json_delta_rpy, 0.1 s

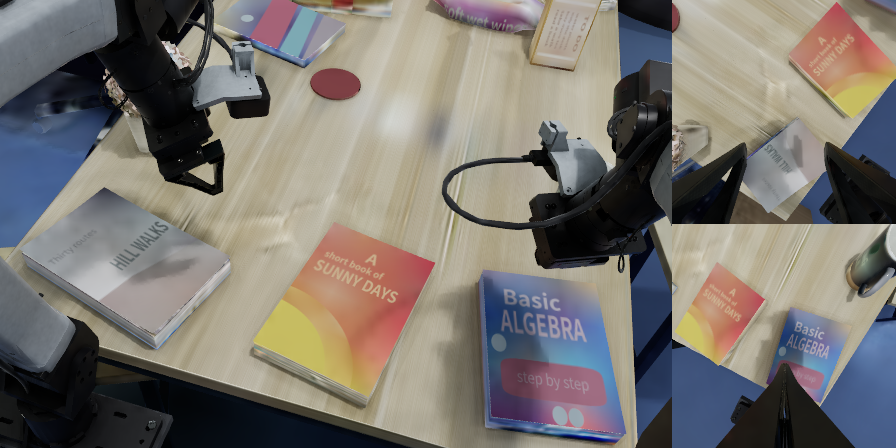R 253 -200 181, 27 22 -94, 46 -88 -8, 0. L 269 189 181, 23 -28 -93, -83 -56 -4, 80. Camera -230 -61 696, 66 12 -75, 26 -96 8

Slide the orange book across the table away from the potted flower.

{"right": {"position": {"x": -0.9, "y": 6.1, "z": -6.9}, "rotation": {"roll": 0.1, "pitch": 0.4, "yaw": 1.8}}, "left": {"position": {"x": -1.3, "y": -6.2, "z": -7.4}, "rotation": {"roll": 0.4, "pitch": 0.4, "yaw": -3.1}, "grip": 0.80}}
